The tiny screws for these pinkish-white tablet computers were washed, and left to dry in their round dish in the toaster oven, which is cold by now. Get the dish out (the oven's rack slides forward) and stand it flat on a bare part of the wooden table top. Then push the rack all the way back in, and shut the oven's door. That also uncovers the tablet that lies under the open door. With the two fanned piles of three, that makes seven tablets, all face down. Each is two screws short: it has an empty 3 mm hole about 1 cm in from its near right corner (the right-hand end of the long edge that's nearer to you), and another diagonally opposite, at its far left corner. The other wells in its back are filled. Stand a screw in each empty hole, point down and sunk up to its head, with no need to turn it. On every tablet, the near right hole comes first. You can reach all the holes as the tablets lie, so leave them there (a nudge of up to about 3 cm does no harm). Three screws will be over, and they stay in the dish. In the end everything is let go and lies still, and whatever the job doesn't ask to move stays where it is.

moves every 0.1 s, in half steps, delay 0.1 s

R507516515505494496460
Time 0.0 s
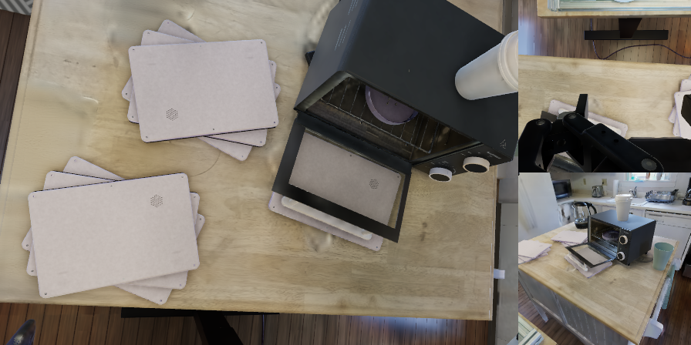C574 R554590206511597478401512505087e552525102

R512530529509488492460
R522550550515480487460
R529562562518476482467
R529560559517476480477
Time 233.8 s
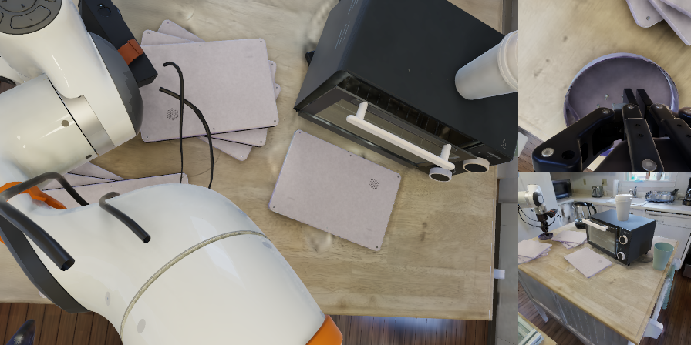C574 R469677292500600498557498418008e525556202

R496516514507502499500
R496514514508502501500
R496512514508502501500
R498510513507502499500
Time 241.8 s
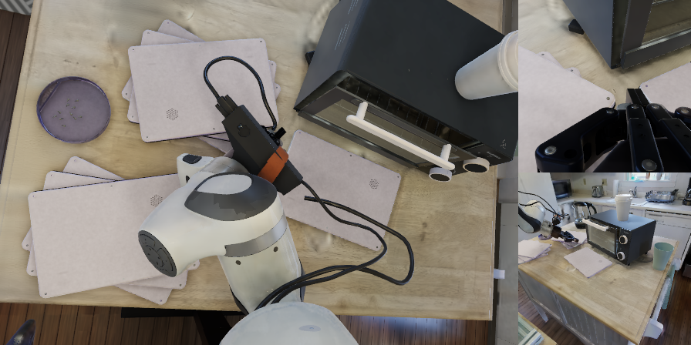C574 R556669284563553556567499426002e526537185

R546502477515496493498
R537502479513498494498
R530498480510498497498
R523496483509498498498
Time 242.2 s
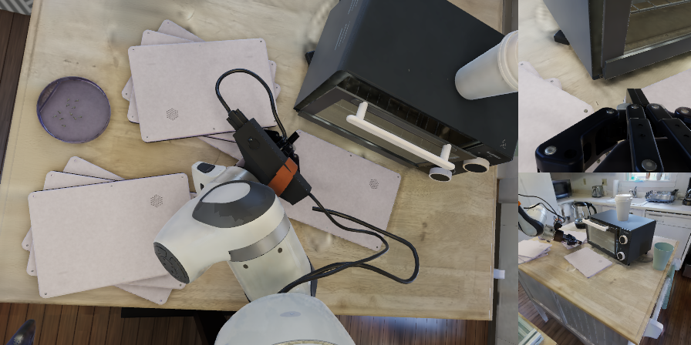C574 R563671283566546559567498426002e524539186

R514492483508496501498
R508496485507496502498
R504500483505496503498
R503502485505498503498
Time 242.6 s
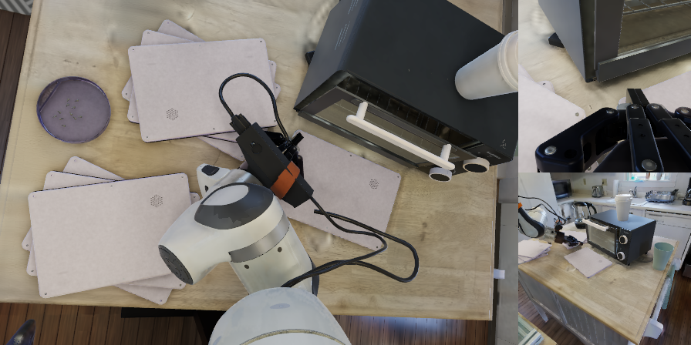C574 R565672283567544560568498426002e523540187

R501502486505498503498
R500500487505498503498
R498498489505498506498
R498494491505498506498
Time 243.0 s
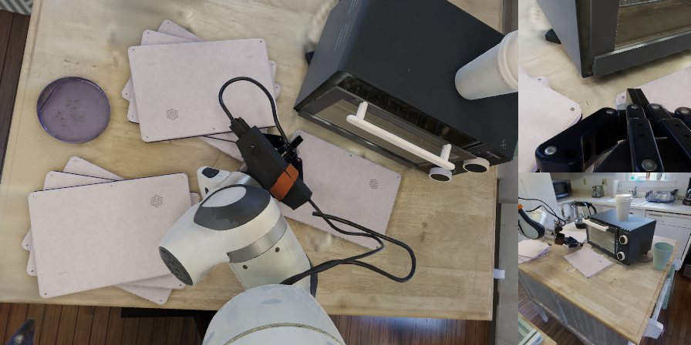C574 R566673282567544560567497426002e522541188

R498492491505498506498
R499492493505496506498
R499492493504496505498
R499492490
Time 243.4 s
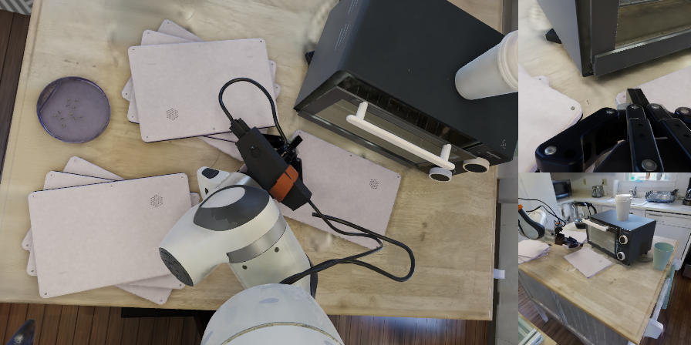C574 R565674282567543561568498426002e522542188

R501492489
R500492487
R498492491
R498494494
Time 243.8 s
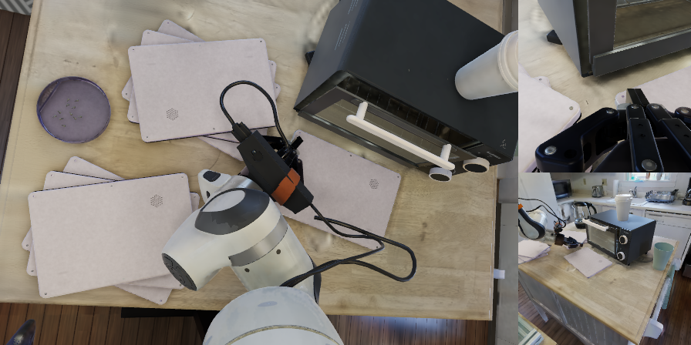C574 R566673281566543562568500427002e522541188

R497496497
hold
hold
hold
